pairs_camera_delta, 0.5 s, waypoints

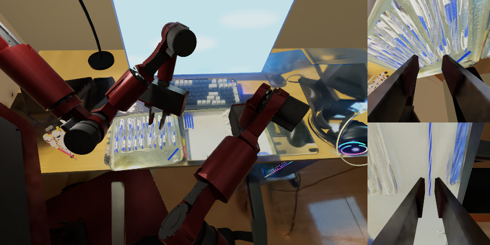R 190 81 649, 6 49 87, 9 86 -50, 15. L -96 2 621, -23 81 53, 92 37 -16, 34. Camera 614, 4 -50 -86

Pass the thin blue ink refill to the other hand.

R: position x=+0 y=+2 z=+4 grip=-1 | L: position x=+0 y=+0 z=+0
